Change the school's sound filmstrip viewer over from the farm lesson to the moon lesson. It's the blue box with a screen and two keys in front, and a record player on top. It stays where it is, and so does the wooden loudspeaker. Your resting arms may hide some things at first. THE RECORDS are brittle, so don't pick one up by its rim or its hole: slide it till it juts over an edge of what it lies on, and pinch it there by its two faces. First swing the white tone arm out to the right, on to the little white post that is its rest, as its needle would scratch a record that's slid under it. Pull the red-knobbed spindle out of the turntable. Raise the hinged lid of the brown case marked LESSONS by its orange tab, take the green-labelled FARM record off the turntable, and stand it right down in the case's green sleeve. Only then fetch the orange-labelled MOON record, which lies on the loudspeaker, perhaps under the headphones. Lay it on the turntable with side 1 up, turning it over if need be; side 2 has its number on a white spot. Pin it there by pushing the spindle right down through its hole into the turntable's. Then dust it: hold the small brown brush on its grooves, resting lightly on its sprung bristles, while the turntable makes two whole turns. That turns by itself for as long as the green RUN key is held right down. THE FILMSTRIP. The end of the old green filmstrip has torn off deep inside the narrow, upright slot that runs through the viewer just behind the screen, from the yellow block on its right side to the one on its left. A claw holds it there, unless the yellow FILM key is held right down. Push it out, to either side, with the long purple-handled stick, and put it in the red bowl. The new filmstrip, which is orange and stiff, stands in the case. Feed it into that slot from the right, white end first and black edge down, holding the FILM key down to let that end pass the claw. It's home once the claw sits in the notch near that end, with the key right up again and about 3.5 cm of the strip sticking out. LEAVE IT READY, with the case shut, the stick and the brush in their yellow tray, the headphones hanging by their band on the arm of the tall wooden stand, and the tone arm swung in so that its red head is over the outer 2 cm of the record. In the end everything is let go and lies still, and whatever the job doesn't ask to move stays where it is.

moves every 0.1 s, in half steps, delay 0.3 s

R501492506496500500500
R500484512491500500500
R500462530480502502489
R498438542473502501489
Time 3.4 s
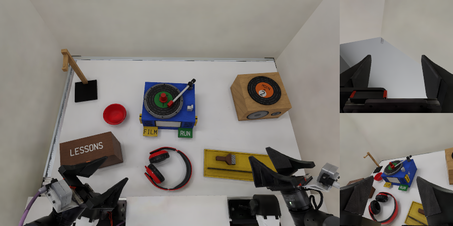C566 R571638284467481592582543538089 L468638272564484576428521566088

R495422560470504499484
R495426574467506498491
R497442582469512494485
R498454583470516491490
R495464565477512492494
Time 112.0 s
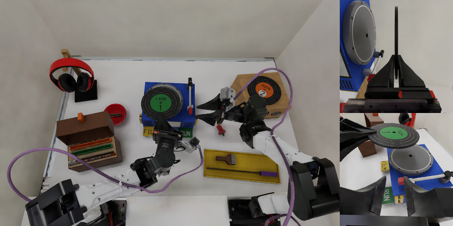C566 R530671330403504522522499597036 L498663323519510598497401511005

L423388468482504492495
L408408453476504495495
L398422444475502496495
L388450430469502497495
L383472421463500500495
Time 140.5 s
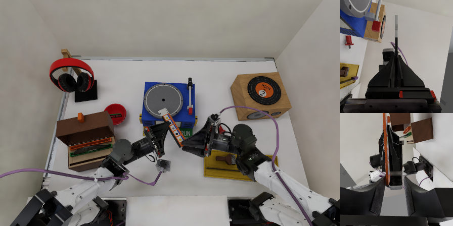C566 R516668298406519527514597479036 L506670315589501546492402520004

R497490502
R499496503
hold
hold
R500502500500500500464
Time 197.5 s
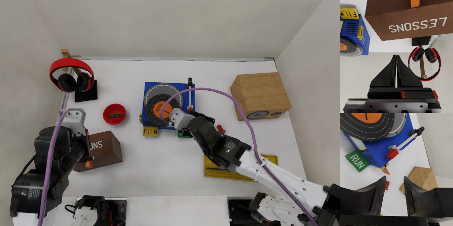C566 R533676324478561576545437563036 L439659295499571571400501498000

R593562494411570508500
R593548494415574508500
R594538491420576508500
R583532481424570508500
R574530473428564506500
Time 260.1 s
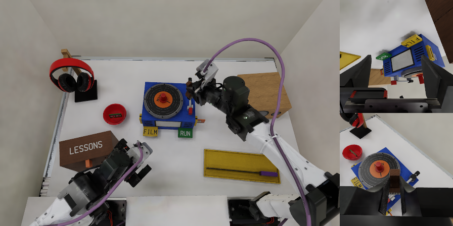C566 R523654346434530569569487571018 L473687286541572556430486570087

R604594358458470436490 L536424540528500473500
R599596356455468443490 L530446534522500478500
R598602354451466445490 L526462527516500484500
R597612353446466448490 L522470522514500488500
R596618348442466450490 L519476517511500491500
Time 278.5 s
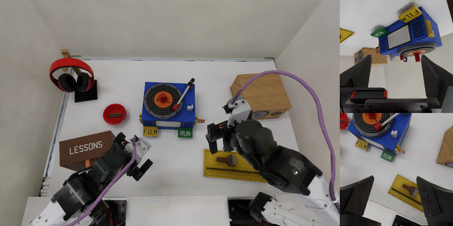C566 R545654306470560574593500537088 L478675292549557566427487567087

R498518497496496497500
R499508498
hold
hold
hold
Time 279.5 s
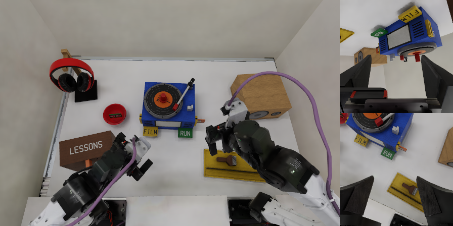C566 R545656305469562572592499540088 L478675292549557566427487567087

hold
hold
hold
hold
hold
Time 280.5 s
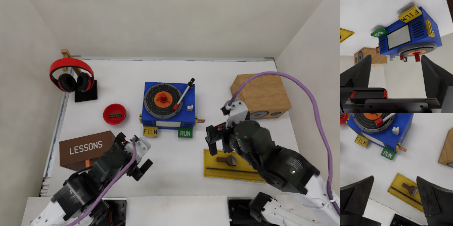C566 R545656305469562572592499540088 L478675292549557566427487567087

hold
hold
hold
hold
hold
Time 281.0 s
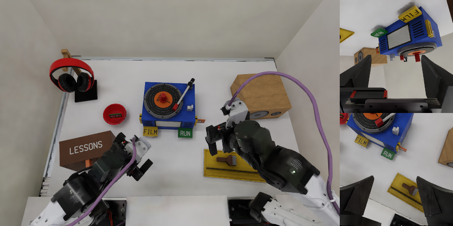C566 R545656305469562572592499540088 L478675292549557566427487567087

done
